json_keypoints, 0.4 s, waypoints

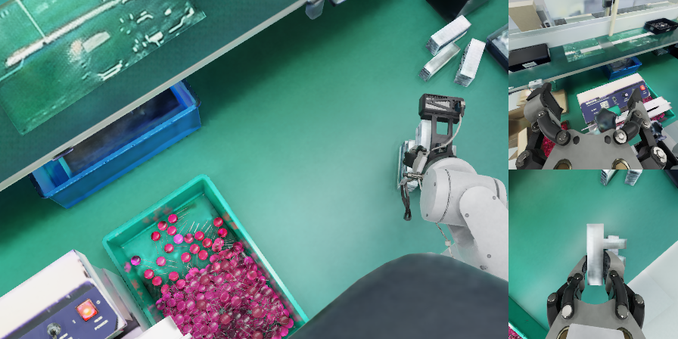R 289 -431 136, 43 -42 -80, -69 -72 0, 26. L 354 453 505, 90 -34 -26, -36 -93 -1, 121. Camera 199 25 1060, 25 -18 -95, -59 -81 0
{"right": {"points": [237.2, -380.8, 231.7, 305.0, -414.4, 135.8, 273.4, -447.5, 136.0]}, "left": {"points": [245.5, 494.5, 535.8, 328.7, 387.6, 504.5, 378.9, 519.0, 505.2]}}

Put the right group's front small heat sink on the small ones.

{"right": {"points": [236.0, -380.5, 209.0, 298.5, -420.9, 113.8, 278.4, -441.7, 113.8]}}
